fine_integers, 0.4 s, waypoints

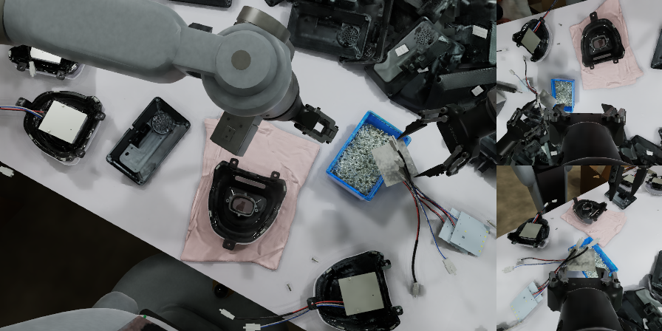R 500 -194 106, -42 36 -83, 65 76 0, 69. L 442 -12 180, 22 -26 -94, 10 96 -24, 90. Camera 192 -46 950, 19 10 -98, 48 -88 0
49979,-19402,10581,-8998,-24148,-2704,6912,44167,-1249,17993,1095,28837,-3734,9008

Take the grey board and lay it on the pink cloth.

49458,-10893,13535,-9241,-26185,-1773,2871,44590,-2725,17576,5169,27965,-2660,9033
